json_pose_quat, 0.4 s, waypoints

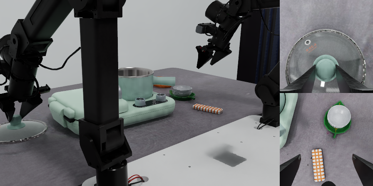R 247 -274 163, 49 6 -87, 13 -99 0, 87. L 364 365 77, 47 8 -88, 16 -99 0, 32. Camera -440 593 361, 75 -61 -27, -63 -78 0
{"right": {"position": [0.247, -0.274, 0.163], "rotation": [0.014, -0.965, -0.062, -0.255], "gripper": 0.087}, "left": {"position": [0.364, 0.365, 0.077], "rotation": [0.021, -0.966, -0.080, -0.245], "gripper": 0.032}}

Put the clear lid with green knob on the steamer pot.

{"right": {"gripper": 0.088}, "left": {"position": [0.370, 0.326, 0.173], "rotation": [0.004, -0.966, -0.028, -0.255], "gripper": 0.020}}
